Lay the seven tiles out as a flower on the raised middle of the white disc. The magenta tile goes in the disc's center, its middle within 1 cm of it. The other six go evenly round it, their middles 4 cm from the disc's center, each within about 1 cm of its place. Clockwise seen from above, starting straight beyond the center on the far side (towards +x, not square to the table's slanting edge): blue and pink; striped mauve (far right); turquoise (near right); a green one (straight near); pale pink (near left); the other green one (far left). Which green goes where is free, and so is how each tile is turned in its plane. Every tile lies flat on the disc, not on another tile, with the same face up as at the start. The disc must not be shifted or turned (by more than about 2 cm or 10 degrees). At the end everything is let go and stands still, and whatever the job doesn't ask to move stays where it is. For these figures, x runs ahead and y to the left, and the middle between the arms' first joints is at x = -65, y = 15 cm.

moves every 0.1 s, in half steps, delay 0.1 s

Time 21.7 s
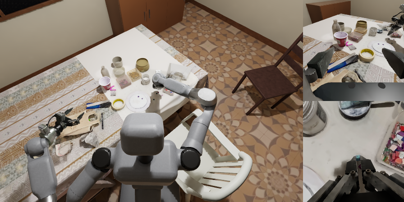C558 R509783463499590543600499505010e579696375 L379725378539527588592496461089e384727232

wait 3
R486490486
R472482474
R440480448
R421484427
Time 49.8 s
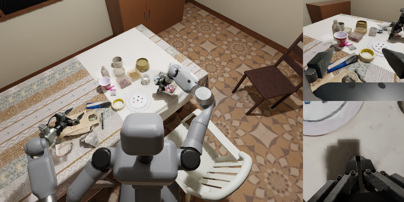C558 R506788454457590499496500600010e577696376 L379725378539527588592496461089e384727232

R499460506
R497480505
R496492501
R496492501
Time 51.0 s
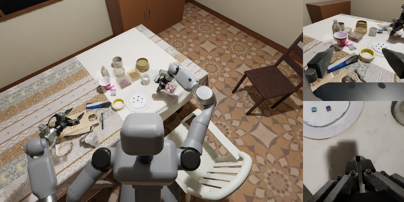C558 R505783454457590500497499600010e577693376 L379725378539527588592496461089e384727232

R433480451
R412484435
R399490422
R399496422
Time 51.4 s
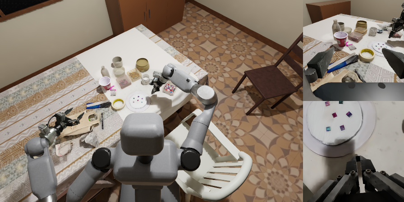C558 R490779444456590500498499600010e577689375 L379725378539527588592496461089e384727232

R401506421
R401512421e463476509
R418520432e459476510
R443530448501496494500
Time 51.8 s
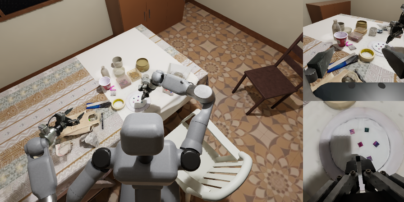C558 R470781430455589500497499600010e573687376 L379725378539527588592496461089e384727232

R467534468
R477532475
R491524489e481486502
R497518493e479476499
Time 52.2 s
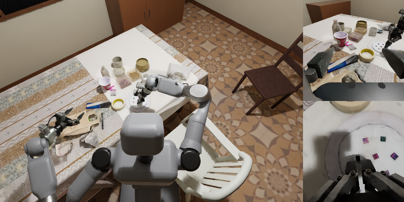C558 R464786425456590499497500600010e568686377 L379725378539527588592496461089e384727232

R506510501500500497517
R506504501502500499517
R503502500502500499513
R503502498500500500505e494490499
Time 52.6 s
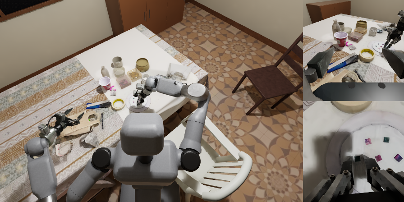C558 R465787425456590500497499600025e566684377 L379725378539527588592496461089e384727232

R504504499e494490499
R503504500
hold
hold
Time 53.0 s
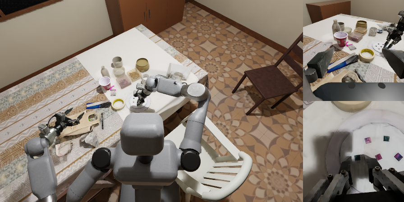C558 R465787425457590500497499600025e566683377 L379725378539527588592496461089e384727232

hold
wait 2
R500488500
R500478500
R511456507
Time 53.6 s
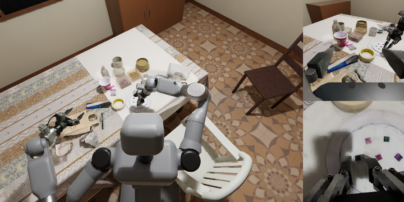C558 R465786425457590499497499600025e566681376 L379725378539527588592496461089e384727232

R521438514e507454479
R553422534501500504500e523446471
R582416552
R587434558502504503540
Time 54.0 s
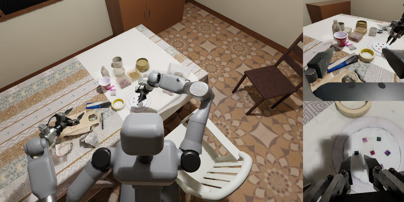C558 R474772429455589497495500600025e569674372 L379725378539527588592496461089e384727232

R569450548502504506540
R549472530501504504540
R533482522502502503535
R516492510501500502523
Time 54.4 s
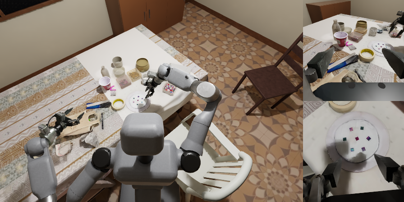C558 R484765435452588499496499600075e575672369 L379725378539527588592496461089e384727232

R509496508500502500513
R504498505
R502498503
hold
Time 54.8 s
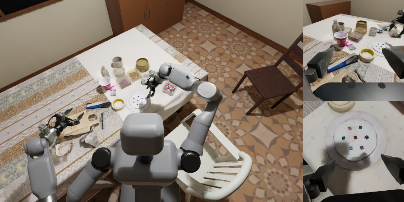C558 R485764436452588499496499600087e576672369 L379725378539527588592496461089e384727232

hold
hold
hold
hold
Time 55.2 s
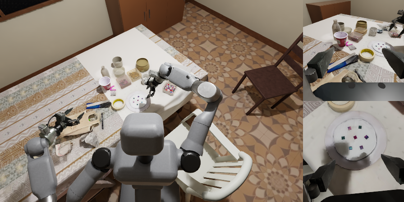C558 R485764436452588499497499600087e576671369 L379725378539527588592496461089e384727232

hold
hold
hold
hold
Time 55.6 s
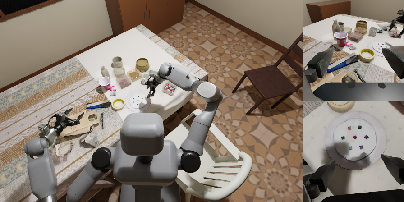C558 R485764436452588499497499600087e576671369 L379725378539527588592496461089e384727232

hold
hold
hold
hold
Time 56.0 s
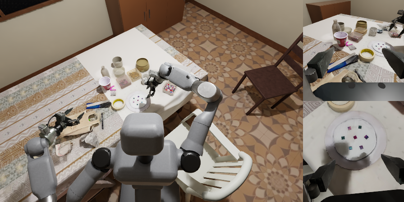C558 R485764436452588499497499600087e576671369 L379725378539527588592496461089e384727232

done
